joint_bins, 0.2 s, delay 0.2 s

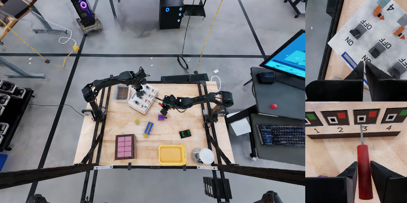R joints -9 97 48 -2 13 18, 106 -65 70, 32 56 -77, 87 -49 0, 18. L joints 32 102 85 -53 -6 17, 220 119 158, 25 -24 -94, -94 -29 -18, 0. Camera -296 20 1054, 40 0 -91, 1 -100 0

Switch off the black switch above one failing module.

128 128 128 128 128 128 14 128 129 119 138 128 128 0
